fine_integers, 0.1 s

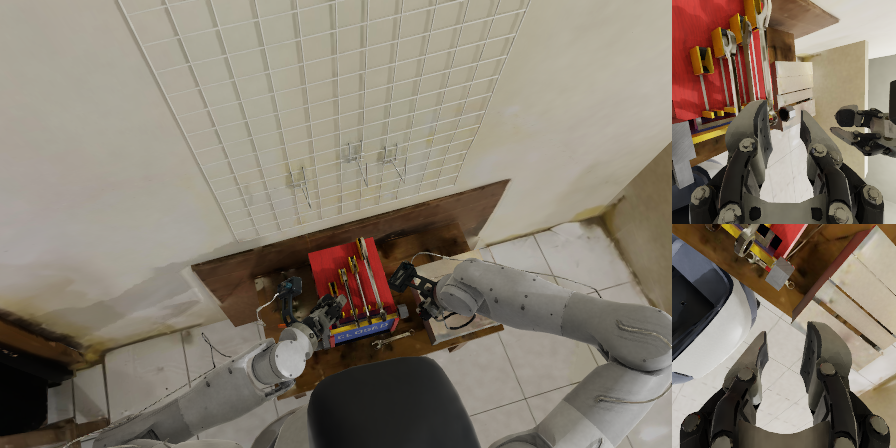R 370 -165 274, 9 22 -97, 80 -59 -5, 29. L 378 43 308, 69 -52 -50, 10 -62 78, 25. Camera 54 43 1481, 41 1 -91, 0 -100 -1
37025,-16533,27432,-26621,-13303,-2735,2870,37803,4287,30778,21428,5232,8079,2487

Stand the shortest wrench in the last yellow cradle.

35599,-18523,26226,-25542,-15337,-3407,2910,39027,2604,31041,20890,7268,8400,2509
